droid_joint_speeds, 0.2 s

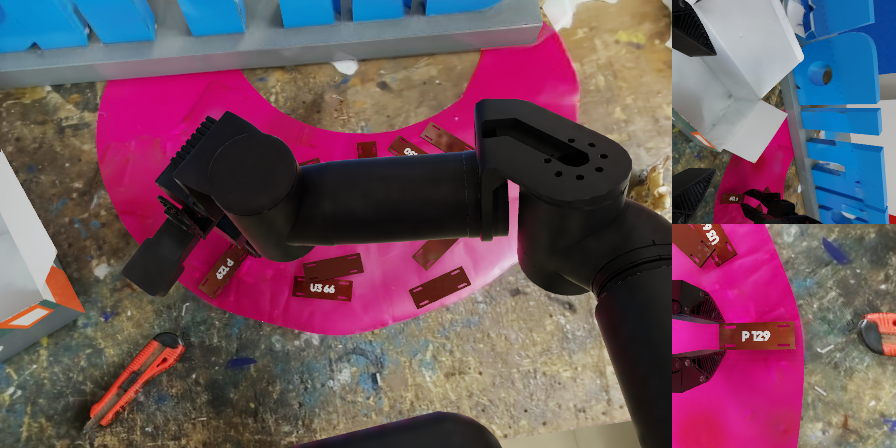R joints -70 -5 95 -84 17 35 79, 394 96 23, 0 0 -100, 69 72 0, 27. L joints 27 25 76 -151 9 73 -87, 262 446 297, 75 -31 -58, -38 -93 1, 103. Camera 148 -23 850, 29 -1 -96, -14 -99 -4

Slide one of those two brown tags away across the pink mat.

[0.06, 0.03, 0.03, 0.09, 0.01, -0.04, -0.07, 0.84, 0.00, 0.00, 0.00, 0.00, 0.00, 0.00, 0.00, 0.00]
